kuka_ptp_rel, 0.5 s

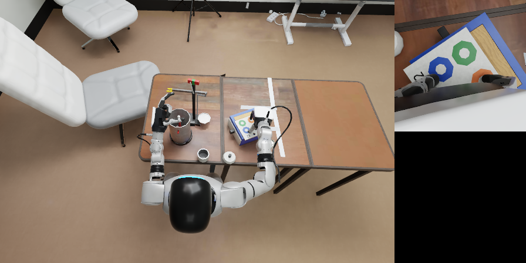R joints -19 -53 13 14 -37 10 38, 417 -280 104, 10 33 -94, 98 -18 4, 64, tips -20 95 174, -20 174 178, -20 111 95, -39 113 88, -57 125 83. L joints 0 4 4 7 -9 -21 -10, 389 86 278, 22 -87 43, 82 41 41, 104, tips 4 71 174, 4 198 174, 13 112 98, 34 115 95, 53 125 92. Camera -173 -20 1067, 49 1 -87, 4 -100 0

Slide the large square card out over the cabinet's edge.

R: PTP_REL {A1 5.40, A2 -2.11, A3 -2.72, A4 -6.18, A5 1.22, A6 1.55, A7 0.72}
R: GRIP(72.7)
